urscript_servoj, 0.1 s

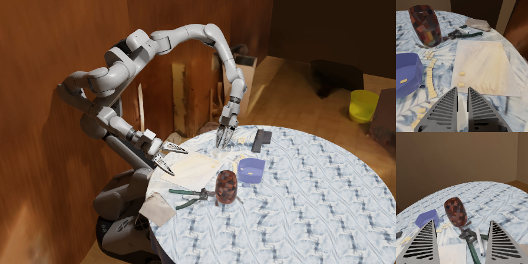R joints -126 17 9 -164 16 -23 12, 335 -264 189, 92 -1 -38, -13 -95 -29, 119. L joints -54 53 140 -99 -55 -5 -41, 431 64 81, -9 -65 -76, -99 12 2, 22. Camera 855 -1468 1255, -28 78 -56, 94 34 0
servoj([-2.2054, 0.2921, 0.1489, -2.8689, 0.2874, -0.4087, 0.2096]) # right
rq_move(3) # right
servoj([-0.9443, 0.9250, 2.4471, -1.7296, -0.9560, -0.0828, -0.7089]) # left
rq_move(207) # left

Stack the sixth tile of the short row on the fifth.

servoj([-0.9690, 0.9484, 2.4547, -1.7352, -0.9447, -0.0880, -0.7231]) # left
rq_move(206) # left
